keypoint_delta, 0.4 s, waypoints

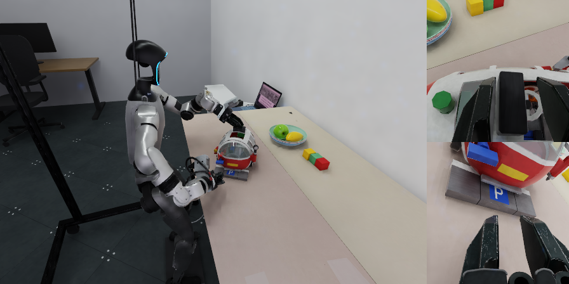R 25 525 612, 50 34 80, 81 -51 -29, 18. L 120 424 821, 82 49 -28, -26 -12 -96, 34. Camera 587, 0 53 85, 100 0 0

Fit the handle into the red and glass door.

R500500500497502501504498499 L486502506494511500496510509
